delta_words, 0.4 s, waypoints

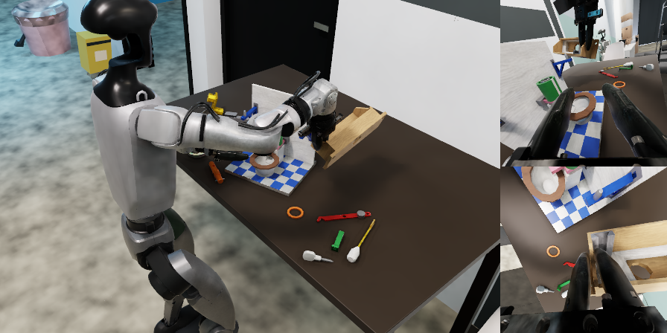R 174 619 916, 9 96 27, 75 -24 61, 5. L -11 675 977, 97 -1 -23, -22 24 -95, 40. Camera 783, 0 60 80, 100 0 0

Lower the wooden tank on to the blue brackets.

R left 21 up 135 away 44 tipaway 32 cw 2 tipleft 5 close 5 L left 39 up 8 away 33 tipnear 22 cw 6 tipright 10 open 1
